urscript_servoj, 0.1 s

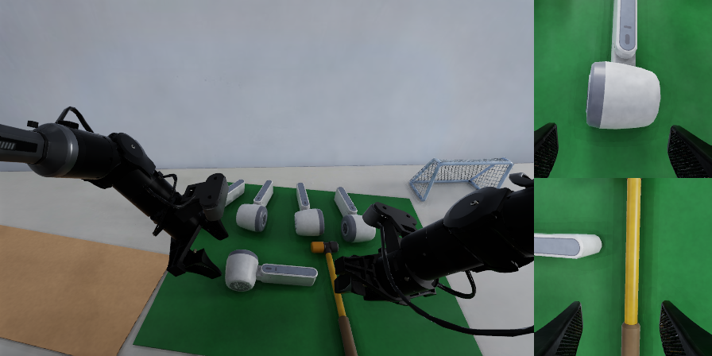R joints 18 91 -33 58 20 -34, 262 -141 69, 28 39 -88, 4 -92 -39, 50. L joints -6 105 -64 -41 53 104, 320 94 80, 0 -54 -84, -100 1 -1, 75. Camera 11 5 470, 81 1 -59, 2 -100 2
servoj([0.3111, 1.5795, -0.5694, 1.0130, 0.3552, -0.5997]) # right
rq_move(128) # right
servoj([-0.0988, 1.8383, -1.1113, -0.7182, 0.9245, 1.8071]) # left
rq_move(64) # left

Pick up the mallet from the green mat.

servoj([0.2986, 1.5758, -0.5514, 1.0191, 0.3569, -0.6098]) # right
rq_move(127) # right
servoj([-0.1063, 1.8444, -1.1349, -0.7250, 0.9484, 1.8035]) # left
rq_move(67) # left
